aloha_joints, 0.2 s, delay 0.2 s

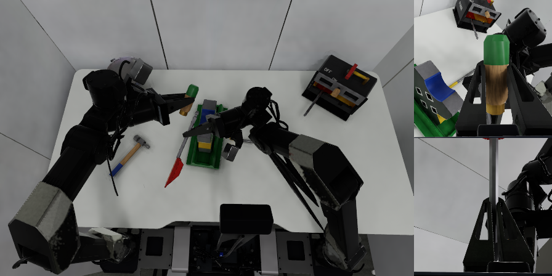R joints 41 124 -83 -50 70 -118, 265 107 242, -37 93 5, -52 -25 82, 8. L joints -18 88 -81 10 -45 -19, 319 105 319, 42 -87 -24, -70 -48 52, 23. Camera 8 42 824, 39 3 -92, 3 -100 -2
[-0.315, 1.545, -1.409, 0.171, -0.782, -0.333, 0.23, 0.712, 2.170, -1.442, -0.864, 1.220, -2.058, 0.08]

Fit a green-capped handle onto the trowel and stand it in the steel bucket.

[-0.315, 1.545, -1.409, 0.171, -0.782, -0.333, 0.00, 0.764, 2.258, -1.544, -0.969, 1.256, -2.169, 0.00]
